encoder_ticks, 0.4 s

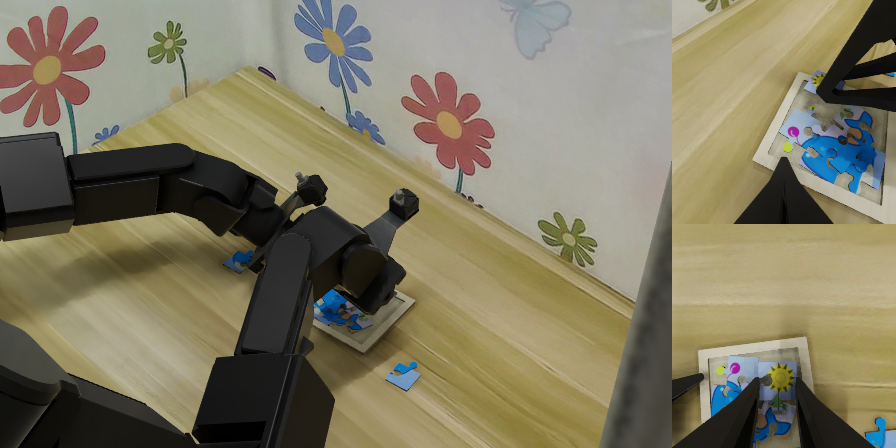R joints -35 2 38 -70 -23 -33 64, 567 -49 39, 52 9 -85, 3 -100 -9, 28. L joints 40 -14 -40 53 27 -36 -24, 567 33 17, 44 -69 -57, -84 -54 0, 0. Camera -126 -697 987, 52 54 -66, 72 -69 0
1647,2072,2478,1248,1787,1670,2782,28,2499,1885,1588,2654,2360,1636,1778,0

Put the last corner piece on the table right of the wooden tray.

1653,2147,2452,1236,1745,1731,2768,25,2510,1880,1593,2662,2363,1636,1777,0
